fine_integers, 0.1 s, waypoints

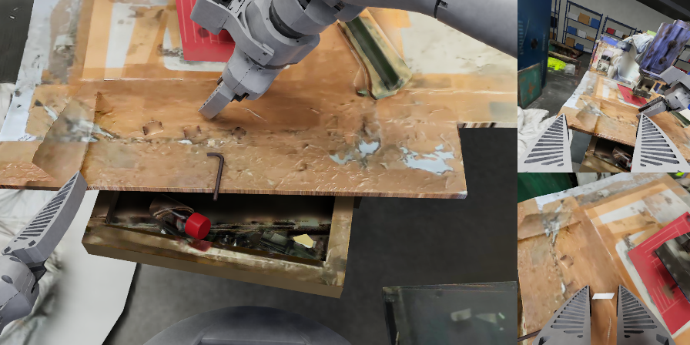R 578 62 21, 17 40 -90, 92 -39 0, 47. L 355 249 134, 93 -3 -37, 9 -95 31, 119. Camera 43 -23 774, 48 2 -88, 5 -100 0
57841,6223,2069,-23670,-15694,-5497,4652,35511,24901,13388,24080,3713,16297,11903

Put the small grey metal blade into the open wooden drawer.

57782,6258,1771,-23674,-15718,-5433,4732,35511,24901,13388,24080,3713,16297,11903
